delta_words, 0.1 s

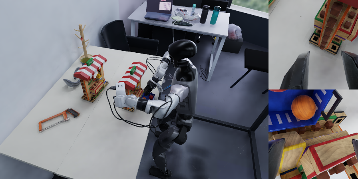R 73 898 893, -56 74 -36, 0 -44 -90, 70. L -65 766 730, -2 64 77, 99 -6 8, 32. Camera 972, 0 70 72, 100 0 0

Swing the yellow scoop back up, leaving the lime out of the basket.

R left 9 up 18 away 4 tipleft 1 L right 0 tipaway 0 close 1
